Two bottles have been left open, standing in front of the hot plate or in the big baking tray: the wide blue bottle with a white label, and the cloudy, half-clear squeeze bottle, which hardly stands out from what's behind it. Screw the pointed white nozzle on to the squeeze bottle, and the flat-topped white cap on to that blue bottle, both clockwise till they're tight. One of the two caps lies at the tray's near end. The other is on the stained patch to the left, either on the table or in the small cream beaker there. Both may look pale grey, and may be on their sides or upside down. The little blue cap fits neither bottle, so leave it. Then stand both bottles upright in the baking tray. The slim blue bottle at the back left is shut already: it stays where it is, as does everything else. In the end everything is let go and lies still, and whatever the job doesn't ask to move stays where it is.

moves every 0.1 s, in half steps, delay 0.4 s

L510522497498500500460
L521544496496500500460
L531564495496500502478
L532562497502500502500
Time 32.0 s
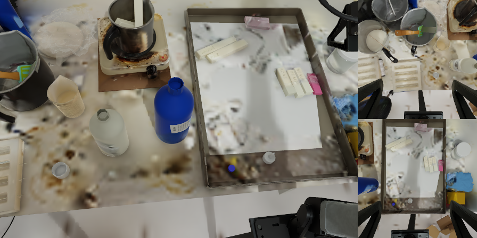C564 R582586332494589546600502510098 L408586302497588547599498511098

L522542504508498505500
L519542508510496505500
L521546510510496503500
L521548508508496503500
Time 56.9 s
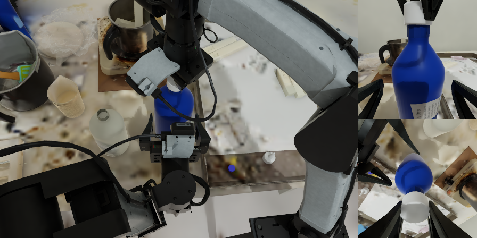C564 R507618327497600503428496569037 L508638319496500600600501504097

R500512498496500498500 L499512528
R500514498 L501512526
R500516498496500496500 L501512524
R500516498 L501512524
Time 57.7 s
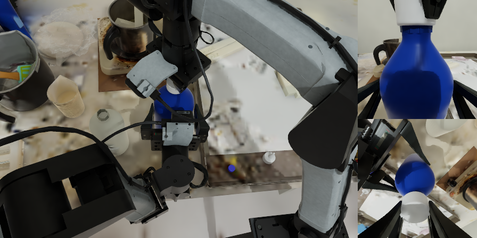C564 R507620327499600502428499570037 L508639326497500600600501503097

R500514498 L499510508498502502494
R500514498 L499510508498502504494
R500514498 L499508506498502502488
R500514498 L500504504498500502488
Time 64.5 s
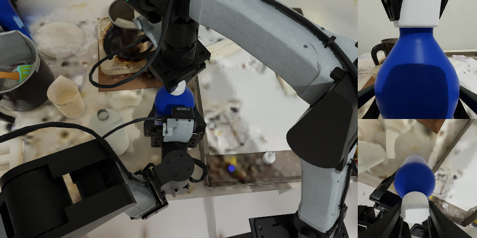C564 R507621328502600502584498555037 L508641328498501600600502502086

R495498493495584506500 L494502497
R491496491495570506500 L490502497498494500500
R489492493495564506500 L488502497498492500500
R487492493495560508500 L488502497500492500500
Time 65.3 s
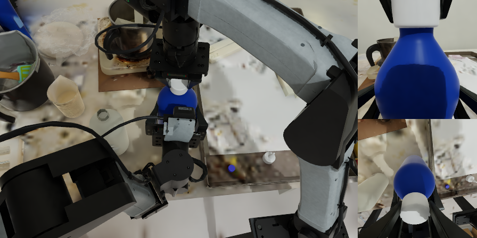C564 R509621328505600501599495490038 L509641328501501600600502499086

R485492490497520510500 L488502497500492502500
R485494490497516510500 L488502497500492502500
R485492488497514510500 L488502497500492502500
R485494488497512510500 L488502497500492502500
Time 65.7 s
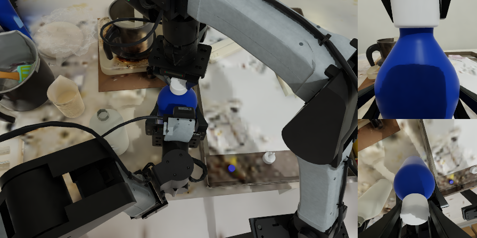C564 R509621329505600501597495475037 L509641328501501600600502499086

R485494488497508508500 L488502497500492502500
R487494489497506508500 L488502497500492502500
R487494489497504508500 L488500497500492502500
R487494489497502508500 L488502497500492502500
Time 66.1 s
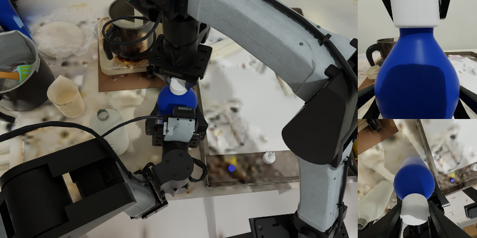C564 R510621329505600501595495470037 L509641328501501600600502499086

R487494489497502508500 L488502497500492502500
R487494489497502508500 L488502497500492502500
R487496489497502508522 L488500497500492502500
R487500489497502508522 L488502497500492502500
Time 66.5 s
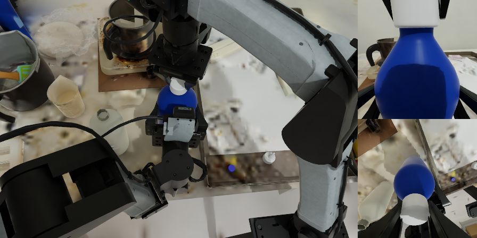C564 R510621329505600501594495468037 L509641328501501600600502499086

R491500491497496506514 L486502497500492502500
R505494507504494500500 L486502497500490500500
R514488518508494499500 L486502497500490500500
R516488520510492497500 L484500498500490500500
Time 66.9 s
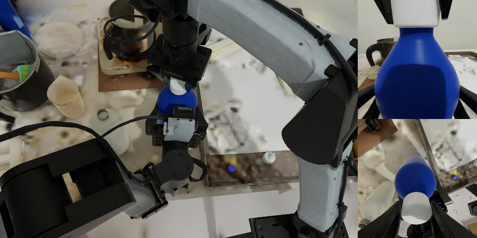C564 R508622327503600499594497465051 L509641328502501600600502498086

R518466520518492504500 L484502500500490500500
R518444520523492510500 L484502498500492500500
R533420513531482515500 L486500499500492500500
R548396507536474518500 L486502499498494502500
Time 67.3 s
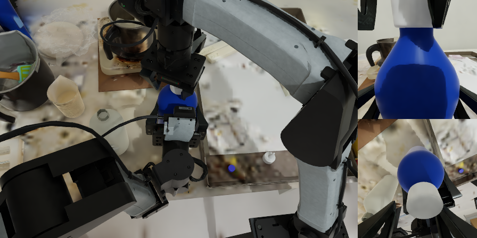C564 R505623325500600495593499463058 L509641328501501600600502499086

R546410507533474513500 L488502499498494502500
R564424507530468505500 L488484499500494502500
R578448504527462495500 L490470499
R576464504523464490500 L490466499
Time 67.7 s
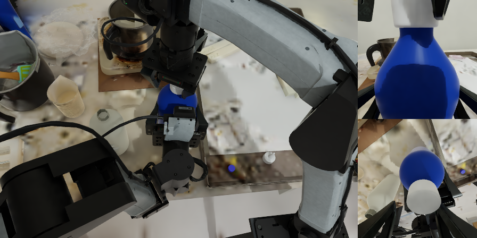C564 R506620324495600499594504465058 L509641328501501600600502499086

R582456503527460491500 L490450499
R591450499529456491500 L490434499
R586454501527460489500 L494428497
R591452499529458489500 L496410500
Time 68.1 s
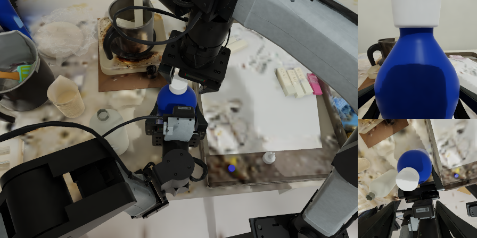C564 R513611321489599505597512477058 L509641328500501600600501500086

R595456496530456487500 L500392500507500493500
R591466493528460487500 L500386502509500491500
R595460492530458487500 L504368502512500485500
R598460488530456487500 L506348503516500478500
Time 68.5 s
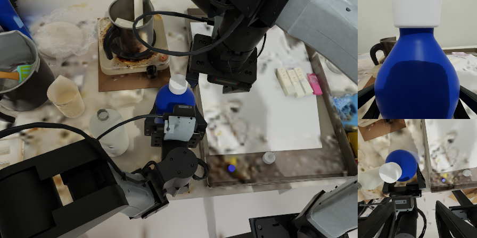C564 R523607319489599509599512493058 L508640328499505600600506501086

R577468494526464487500 L508348505519500472500
R554476502521474488500 L510352505524500466500
R531484507517482490500 L509358507526500462500
R538488506515482488500 L511352507526500461500
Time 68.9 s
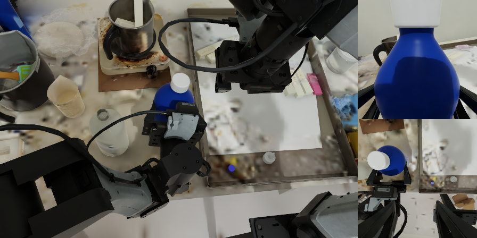C564 R533603316488598515599511509058 L507640327497511599599516501086

R536484506515486490500 L511350507526500459500
R533480508517488492500 L511348507526500459500
R529480507517490492500 L513346507529500457500
R527482507515492492500 L513348507529500455500
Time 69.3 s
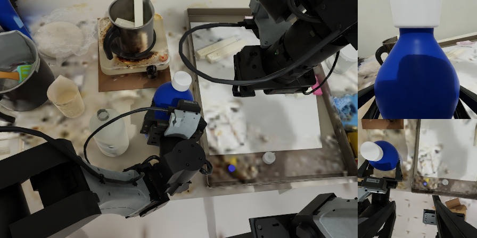C564 R539602314487598518598509519058 L507639327497513599598521500086

R527484507515494492500 L513348507529500455500
R527484509515494492500 L513350507529500455500
R523486506513496493500 L513354507529500455500
R543484496513486493500 L526354521527504457500
